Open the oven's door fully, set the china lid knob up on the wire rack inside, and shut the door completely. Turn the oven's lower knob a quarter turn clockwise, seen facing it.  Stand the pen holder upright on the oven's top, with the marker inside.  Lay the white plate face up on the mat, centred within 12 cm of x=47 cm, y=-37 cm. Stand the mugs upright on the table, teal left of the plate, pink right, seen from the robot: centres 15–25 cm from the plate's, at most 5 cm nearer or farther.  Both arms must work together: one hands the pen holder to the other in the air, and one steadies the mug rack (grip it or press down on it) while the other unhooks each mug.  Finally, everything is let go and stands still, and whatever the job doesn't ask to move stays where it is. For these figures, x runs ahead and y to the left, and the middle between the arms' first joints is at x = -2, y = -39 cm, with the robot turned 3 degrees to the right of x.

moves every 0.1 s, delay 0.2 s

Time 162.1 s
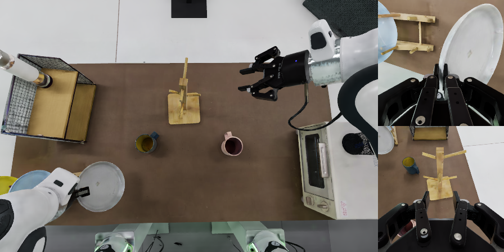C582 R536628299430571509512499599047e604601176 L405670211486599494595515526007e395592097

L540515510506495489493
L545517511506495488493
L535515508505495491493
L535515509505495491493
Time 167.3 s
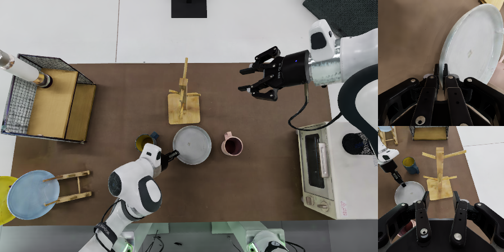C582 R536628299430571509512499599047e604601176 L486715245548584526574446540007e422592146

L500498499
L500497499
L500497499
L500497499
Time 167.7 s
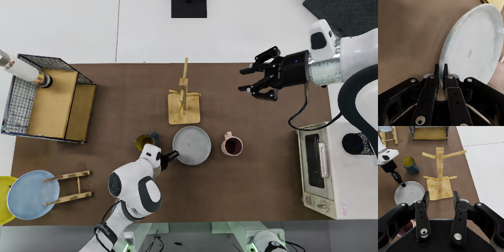C582 R536628299430571509512499599047e604601176 L486715245548584526573446540007e422592146

L500498499
L500498499
hold
hold
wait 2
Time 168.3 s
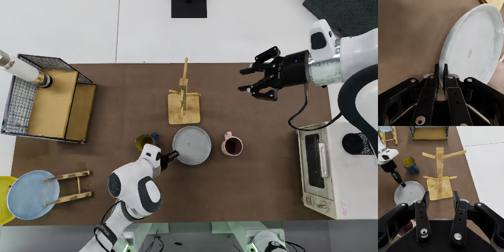C582 R536628299430571509512499599047e604601176 L486715245548584527573445540007e422591146

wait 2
L501503501
L501506502
L502511503
L502515503
L503517504
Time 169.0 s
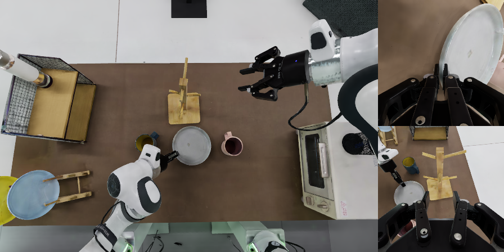C582 R536628299430571509512499599047e604601176 L486715245548583527573445540007e422592146

L503518505
L504517506
L505516507
L506513508
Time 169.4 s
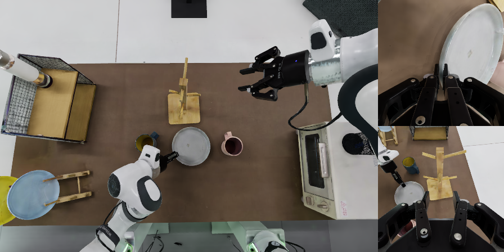C582 R536628299430571509512499599047e604601176 L485718244548583526573445541007e423592147

L506511509
L506510510
L506509510
L506508509
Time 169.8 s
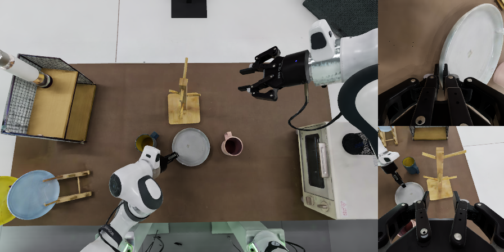C582 R536628299430571509512499599047e604601176 L485720244548583526573445540007e424593148

L505508509
L505507509
L505507509500500501515
L505507509500500501515
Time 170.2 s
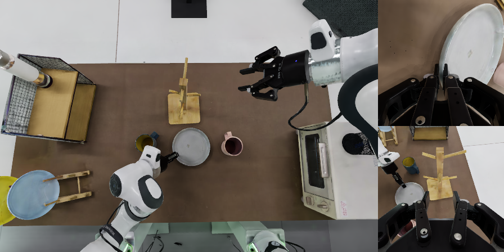C582 R536628299430571509512499599047e604601176 L486720244549583526573445540007e425593148

L504507508500500501514
L502506507
L500505504
L498505501
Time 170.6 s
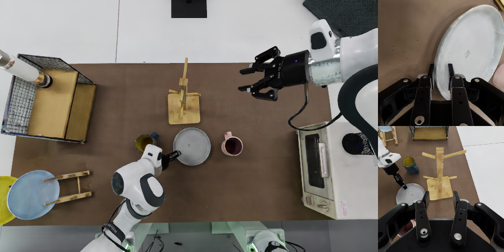C582 R536628299430571509512499599047e604601176 L487721246549583526573445540023e426594149

L497504499
L497504497
L497504497
L497504497
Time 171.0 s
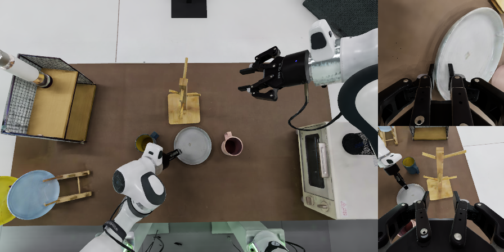C582 R536628299430571509512499599047e604601176 L487721247549583527573445540022e426594150

L497504497
L497504497
L497504497
L497504497
L497504497
L497504497
L497504497
L497504497
L497504497
L497504497
L497504497
L497504497
L497504497
L497504497
L495502496
L494499495
L489491493
L484482490
L482469489498500502540
L483456487498500503540
L489440488497499503540
L493431486496499503540
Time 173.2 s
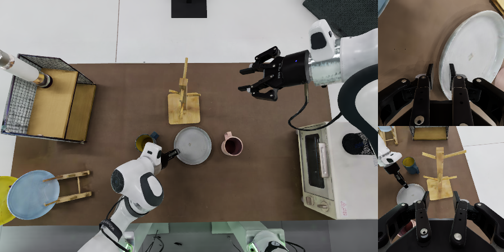C582 R536628299430571509512499599047e604601176 L484719247544586526576449540036e423593148

L494429484495500503540
L492431482494500503533
L490435483493499504523
L491438484493499505514
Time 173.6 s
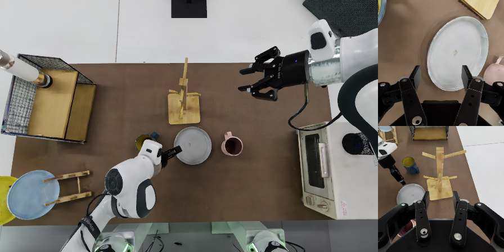C582 R536628299430571509512499599047e604601176 L484702247539589524579454541074e415589140

L493449487494499504500
L495460489495499503500
L495474490496499502500
L495484490497499502500
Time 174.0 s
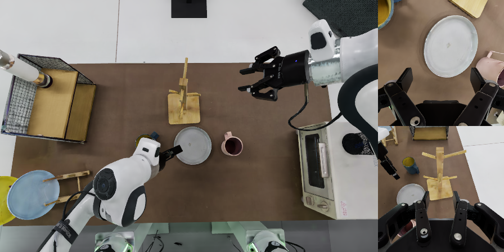C582 R536628299430571509512499599047e604601176 L483688246536591521580458543088e409588134

L495488490
L495489490
L495489491
L495489491
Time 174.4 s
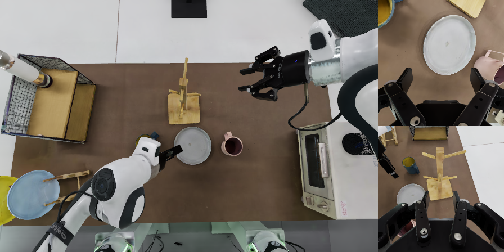C582 R536628299430571509512499599047e604601176 L483687245535591520580459544088e409587133

L496489492
L497491494
L498494496
L499499498
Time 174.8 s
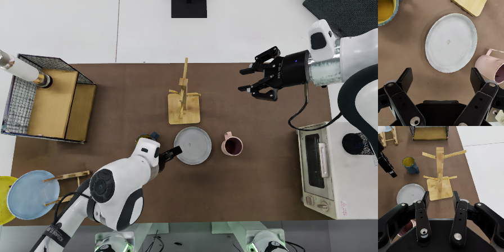C582 R536628299430571509512499599047e604601176 L482684244534592519581461545088e407587132

L499502499
L500504500
L500504500
L500503500
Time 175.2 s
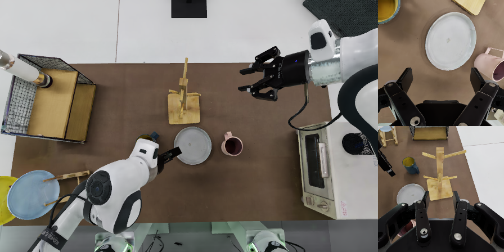C582 R536628299430571509512499599047e604601176 L482683243534592519580461545088e407587131

L500503501
L500502501
L500502501
L500501502
L501501502
L501500502
L501500502
L501500502
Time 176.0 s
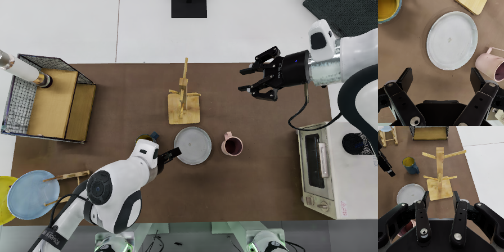C582 R536628299430571509512499599047e604601176 L481684243534592518581461545088e407587131

L501500502
L501499502
L501499502
L501499502
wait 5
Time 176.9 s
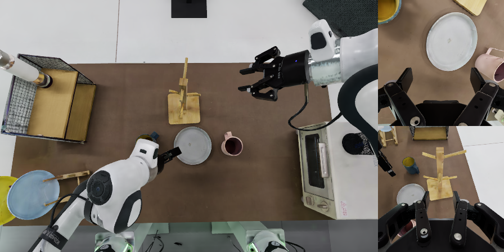C582 R536628299430571509512499599047e604601176 L482684243534592519580461545088e407587131

hold
hold
hold
hold
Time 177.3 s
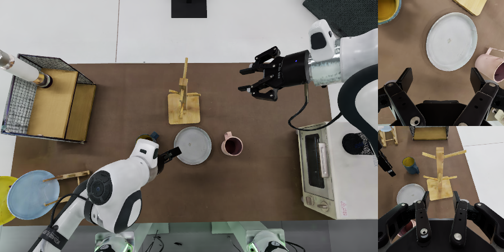C582 R536628299430571509512499599047e604601176 L482684243534592519580461545088e407587131

done
